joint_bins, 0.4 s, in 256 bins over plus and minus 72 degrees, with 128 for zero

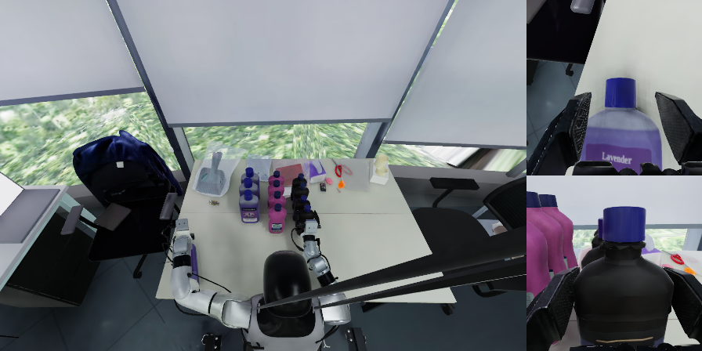R joints -22 -19 17 -13 20 8 -25, 389 -138 156, 99 -4 10, -4 -100 0, 73. L joints -38 77 -16 28 -70 57 8, 326 414 76, 54 31 -78, 26 -95 -20, 56. Camera -107 62 1010, 64 -1 -76, -3 -100 -1

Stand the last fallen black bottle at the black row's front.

128 128 128 128 128 128 128 191 128 128 128 128 128 128 128 174
